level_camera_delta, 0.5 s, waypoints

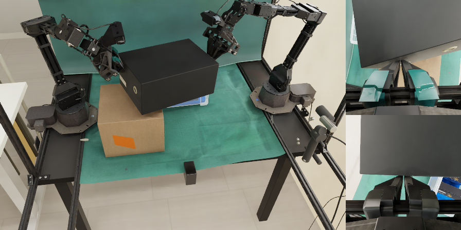R 136 569 923, -46 84 -29, -51 2 86, 0. L -177 551 836, 52 77 38, 26 28 -92, 0. Camera 909, 0 68 74, 100 0 0

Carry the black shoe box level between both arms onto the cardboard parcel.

R414488499496498510500 L440518496508502498500
